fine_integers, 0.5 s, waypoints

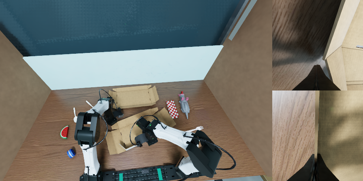R 197 -80 53, 8 3 -100, 94 32 9, 2. L 331 178 31, -22 -7 -97, -82 -53 23, 0. Camera -45 9 872, 65 -4 -76, -8 -100 -2
19748,-7955,5300,18023,25114,1146,234,33133,17757,3063,25961,-14182,-2387,0

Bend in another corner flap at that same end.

18034,-9506,3423,17958,25549,-428,0,26275,12622,4047,25971,-13794,-2823,0
